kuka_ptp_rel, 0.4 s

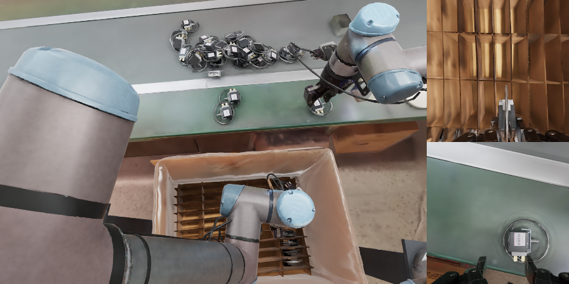R joints 108 -69 111 -133 -90 177, 474 -204 85, 0 0 -100, 38 -93 0, 52. L joints -3 -50 108 -148 -90 -14, 109 -83 -60, 0 0 -100, 98 22 0, 24. Camera 50 52 737, 35 10 -93, 12 -99 -6

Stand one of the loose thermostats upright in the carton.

R: PTP_REL {A1 -0.86, A2 1.03, A3 0.39, A4 -1.41, A5 0.01, A6 -0.86}
L: PTP_REL {A1 -0.02, A2 1.18, A3 -0.20, A4 -0.97, A5 0.00, A6 -0.02}
L: GRIP(0.2)
